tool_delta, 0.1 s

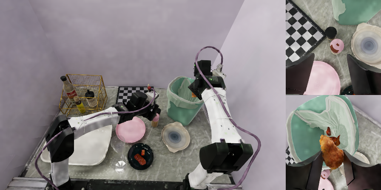R 312 485 505, 48 63 61, 60 28 -75, 42. L 59 618 474, 61 50 61, 71 1 -71, 73. Camera 803, 2 71 70, 100 -2 0

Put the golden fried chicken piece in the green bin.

R523462508516503504458 L496511522503500498501
